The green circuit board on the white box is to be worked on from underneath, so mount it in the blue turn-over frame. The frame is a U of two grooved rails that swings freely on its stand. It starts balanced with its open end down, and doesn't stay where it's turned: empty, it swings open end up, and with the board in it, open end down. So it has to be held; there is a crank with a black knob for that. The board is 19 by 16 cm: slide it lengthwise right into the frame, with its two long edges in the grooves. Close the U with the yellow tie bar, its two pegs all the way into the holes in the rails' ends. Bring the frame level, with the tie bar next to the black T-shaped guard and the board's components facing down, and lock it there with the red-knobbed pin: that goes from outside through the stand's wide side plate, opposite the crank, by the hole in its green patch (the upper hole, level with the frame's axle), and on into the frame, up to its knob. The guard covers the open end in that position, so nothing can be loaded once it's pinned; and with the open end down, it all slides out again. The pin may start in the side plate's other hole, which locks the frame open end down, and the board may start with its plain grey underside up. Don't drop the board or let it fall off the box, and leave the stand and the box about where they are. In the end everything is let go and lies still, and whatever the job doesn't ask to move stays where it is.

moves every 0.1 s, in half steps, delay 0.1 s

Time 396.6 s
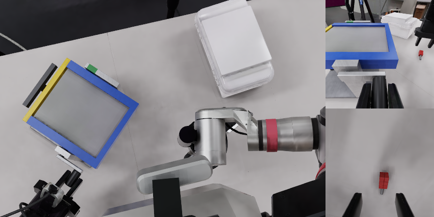C580 R523783273501600500558499419046e583699269 L442758255552537577583500444022e432694161

R510506500500506498500e505500495
R503502503
hold
hold
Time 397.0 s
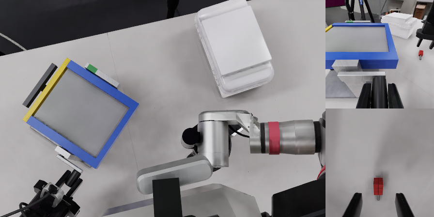C580 R525785272502600499555498416046e584700267 L442758255552537577583500444022e432694161

hold
R499512504502502500491
R497524503502502498491
R496520499500500498495
R498520498
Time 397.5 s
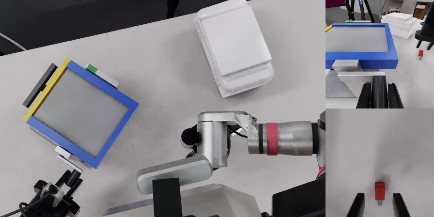C580 R525788273503600501554499416038e583701267 L442758255552537577583500444022e432694161

R500526500
R501528496
R499526496
R498520498
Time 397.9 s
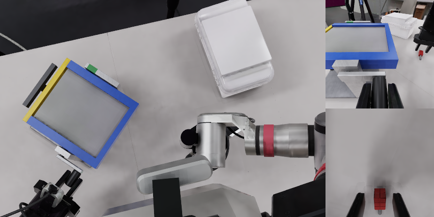C580 R525793273503600501554499416038e582702266 L442757255552537577583500444022e432694161

R498514498
R498508498500500500461
R498504498500500500461
R498502498500500500477
